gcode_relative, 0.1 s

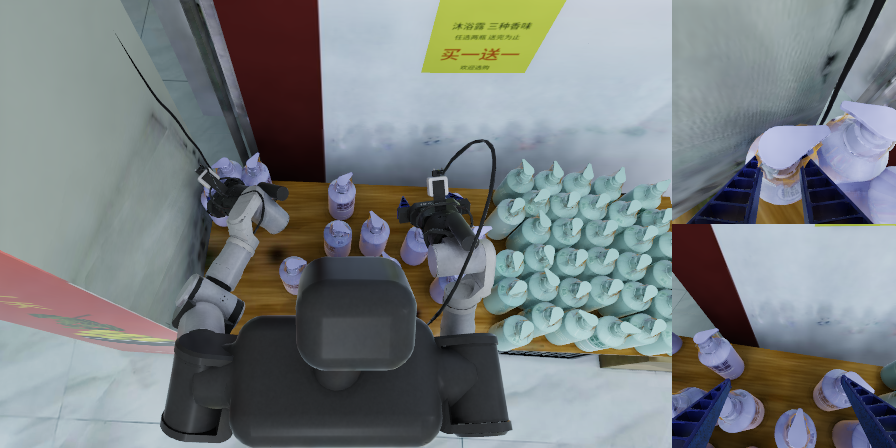R 438 -224 354, 79 12 -60, 15 -99 -1, 103. L 520 344 194, 46 64 -61, 81 -58 0, 32. Camera -40 3 1474, 34 -1 -94, -1 -100 0

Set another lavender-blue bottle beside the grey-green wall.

T2 G91 G1 X2.0 Y-0.1 Z-0.8 A0.0 B0.0 C0.0 S0.0
